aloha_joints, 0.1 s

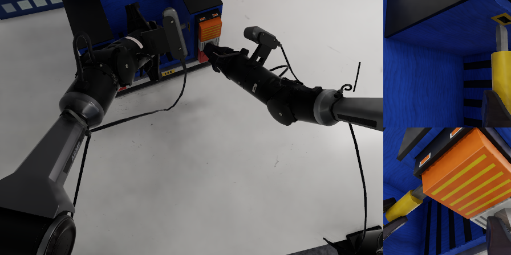R joints 24 111 -55 -1 -34 47, 474 -77 124, 86 41 -29, 10 -71 -70, 19. L joints -24 114 -90 -18 17 85, 508 35 168, 68 -42 -60, -69 -10 -72, 16. Camera 91 66 683, 36 -9 -93, -24 -97 0
[-0.427, 1.992, -1.568, -0.320, 0.301, 1.478, 0.16, 0.416, 1.943, -0.968, -0.015, -0.601, 0.824, 0.19]

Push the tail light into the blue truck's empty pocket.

[-0.432, 2.013, -1.590, -0.312, 0.322, 1.464, 0.00, 0.416, 1.943, -0.968, -0.015, -0.601, 0.824, 0.07]
